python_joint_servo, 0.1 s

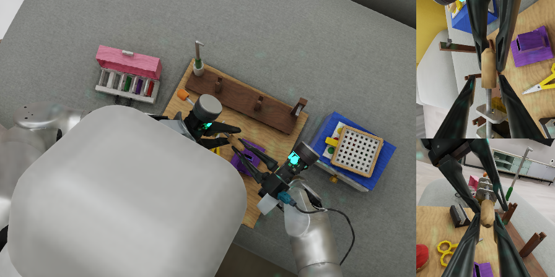R joints -34 -33 57 22 6 26 -43, 253 -41 118, 23 97 -1, 94 -22 27, 13. L joints -41 28 -64 -12 13 -25 31, 260 -15 119, 49 -63 -60, -68 15 -72, 26. Camera 114 -53 1007, 14 8 -99, 49 -87 0
right.servo_j([-0.598, -0.572, 1.000, 0.385, 0.107, 0.455, -0.753])
right.gripper.move(0.013)
left.servo_j([-0.708, 0.497, -1.110, -0.214, 0.230, -0.442, 0.545])
left.gripper.move(0.026)

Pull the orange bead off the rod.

right.servo_j([-0.610, -0.565, 1.009, 0.412, 0.096, 0.456, -0.775])
right.gripper.move(0.000)
left.servo_j([-0.690, 0.556, -1.093, -0.307, 0.202, -0.458, 0.571])
left.gripper.move(0.027)
